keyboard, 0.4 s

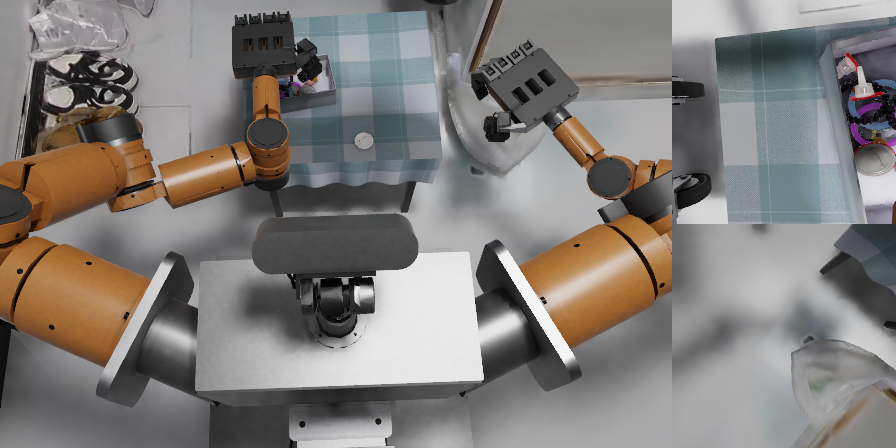R 323 1156 681, -8 99 8, -5 7 -100, 52, tips -94 -74 149, -106 -127 153, -80 -144 151, -37 -90 43, -19 -109 35. L -106 1166 796, 24 97 -2, -65 17 74, 81, tips -95 68 154, -124 151 153, -100 170 151, -37 90 42, -19 109 34. Camera 1279, -1 94 34, 100 1 0

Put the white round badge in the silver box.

R> x1 L> d34 r4 i1 e8 l1 x1
